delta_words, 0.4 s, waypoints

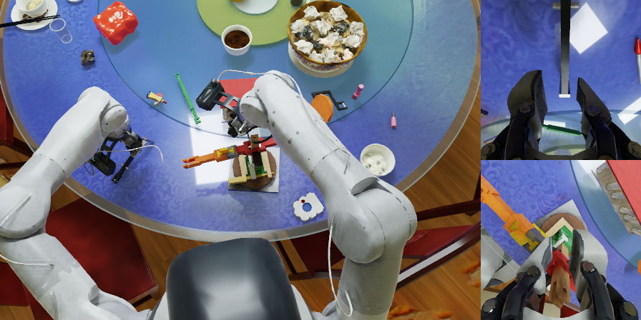R -22 901 441, -31 93 21, 56 -1 83, 19. L -332 1060 452, 4 100 2, -80 2 60, 34. Camera 1139, -1 93 36, 100 1 0

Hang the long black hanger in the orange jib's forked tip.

R right 0 tipaway 0 open 1 L left 2 down 41 away 4 cw 1 tipleft 2 open 1
